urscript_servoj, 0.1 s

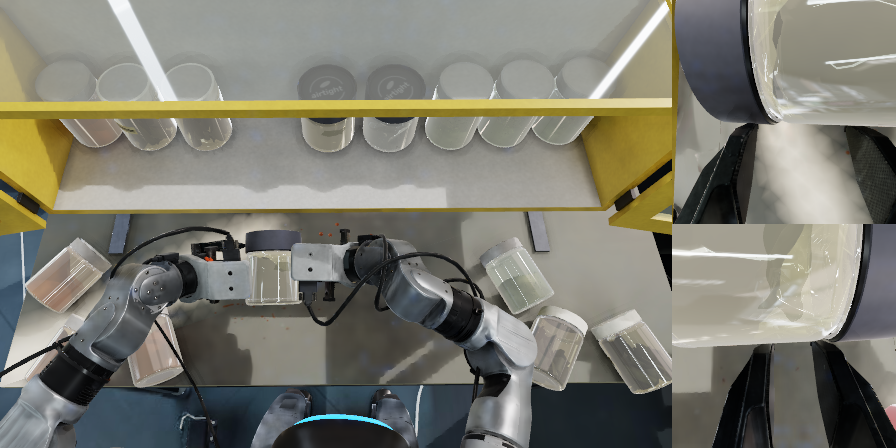R joints -78 -33 46 -7 27 55 47, 314 69 147, 19 69 -70, 95 4 30, 19. L joints -64 98 -52 -20 -39 15 -47, 305 168 160, 47 -47 -75, -87 -9 -49, 48. Camera 90 7 805, 41 3 -91, 6 -100 0
servoj([-1.3588, -0.5776, 0.8056, -0.1275, 0.4718, 0.9620, 0.8122]) # right
rq_move(197) # right
servoj([-1.1235, 1.7048, -0.9036, -0.3548, -0.6734, 0.2649, -0.8141]) # left
rq_move(106) # left

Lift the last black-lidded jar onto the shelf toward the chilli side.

servoj([-1.4203, -0.5915, 0.7452, -0.3014, 0.4602, 0.9842, 0.7388]) # right
rq_move(200) # right
servoj([-1.1450, 1.9187, -0.8361, -0.5426, -0.7458, 0.2235, -0.6705]) # left
rq_move(105) # left
